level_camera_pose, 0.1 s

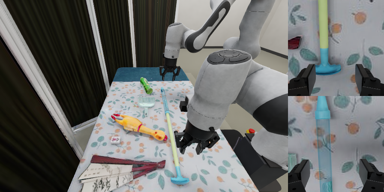R 167 402 750, 0 100 -1, 100 0 -2, 58. L 162 404 234, 0 100 -1, 100 0 -2, 46. Camera 550, 0 59 81, 100 0 0
R542601438500600499600500498058 L540601308500600499600500498046

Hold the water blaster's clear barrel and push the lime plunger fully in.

R538607435500600500600500498058 L537608306500600500600500498046
